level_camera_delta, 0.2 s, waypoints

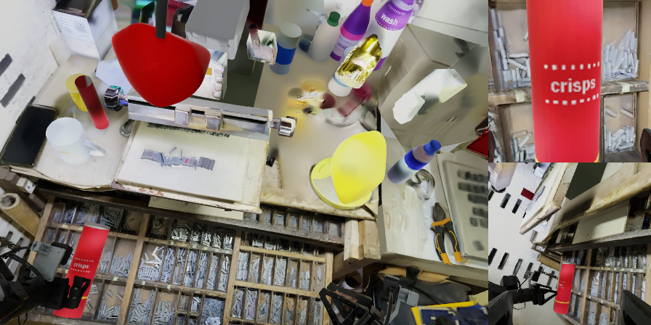R 246 617 77, -66 19 72, 52 82 25, 73. L -315 862 128, 20 89 41, 97 -14 -19, 98. Camera 732, 12 87 48, 99 -13 0

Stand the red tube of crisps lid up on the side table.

R500500500500500500501 L496498506502501501499
